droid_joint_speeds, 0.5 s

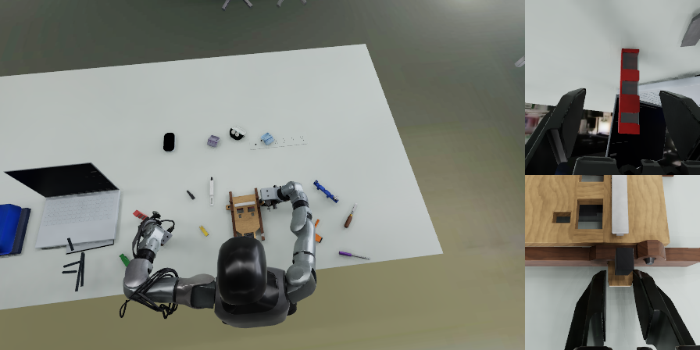R joints -78 -25 107 78 73 -30 72, 329 -58 20, -5 70 -71, 100 7 0, 20. L joints -40 98 -60 2 48 2 -35, 277 413 67, 49 49 -72, -72 70 -1, 63. Camera 24 -35 1083, 38 -3 -93, -7 -100 0

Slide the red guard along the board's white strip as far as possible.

[0.00, 0.00, 0.00, 0.00, 0.00, 0.00, 0.00, 1.00, 0.00, 0.00, 0.01, 0.03, -0.02, -0.01, -0.01, 0.21]
